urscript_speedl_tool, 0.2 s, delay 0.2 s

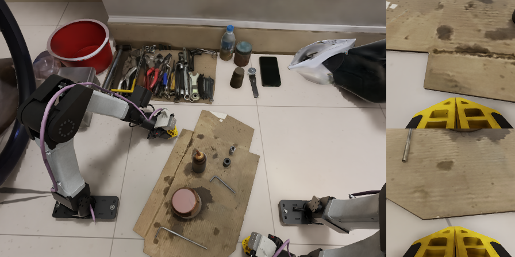R 147 723 -15, -74 56 38, 45 -1 89, 0. L -83 723 355, 81 56 -16, -20 1 -98, 0. Camera 736, -2 89 46, 100 2 0

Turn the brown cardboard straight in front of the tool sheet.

speedl(in_tool([-0.002, -0.020, -0.002, 0.02, 0.02, -0.03]), a=5) # right
rq_move(255) # right
speedl(in_tool([0.011, -0.002, 0.014, 0.00, 0.00, 0.00]), a=5) # left
rq_move(255) # left
